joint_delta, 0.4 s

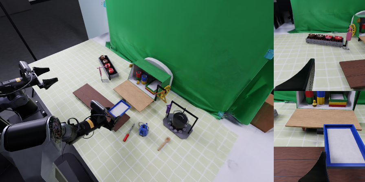R joints 63 106 -32 66 -56 -21, 305 -77 80, 90 10 -42, 11 -99 0, 69. L joints 4 0 2 -12 15 15, 181 297 168, 98 1 -19, 1 -100 -3, 100. Camera 125 -444 698, 45 48 -75, 74 -68 0

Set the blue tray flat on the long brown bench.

R568532550523445582489
